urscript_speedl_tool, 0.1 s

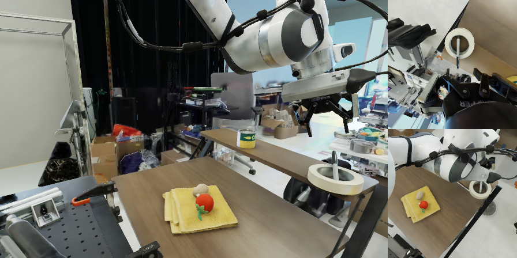R 339 148 533, 41 90 14, -80 28 53, 74. Camera 391, 0 25 97, 100 0 0

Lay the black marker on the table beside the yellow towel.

speedl(in_tool([0.003, 0.003, 0.000, 0.00, 0.00, 0.00]), a=5)
rq_move(40)
